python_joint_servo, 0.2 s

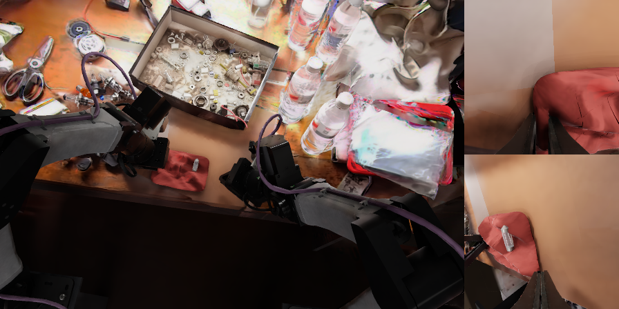R joints 33 102 40 9 -22 58, 283 -52 37, 25 62 -75, -21 -72 -66, 0. L joints -29 111 60 -27 8 -29, 309 111 13, 13 -22 -97, -4 -97 22, 9. Camera 2 -2 850, 39 -7 -92, 11 -99 12
right.servo_j([0.570, 1.776, 0.691, 0.149, -0.392, 1.008])
right.gripper.move(0.000)
left.servo_j([-0.511, 1.929, 1.046, -0.466, 0.132, -0.502])
left.gripper.move(0.009)

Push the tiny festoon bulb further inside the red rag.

right.servo_j([0.577, 1.864, 0.676, 0.347, -0.400, 1.035])
left.servo_j([-0.514, 1.942, 1.049, -0.482, 0.115, -0.504])
left.gripper.move(0.006)
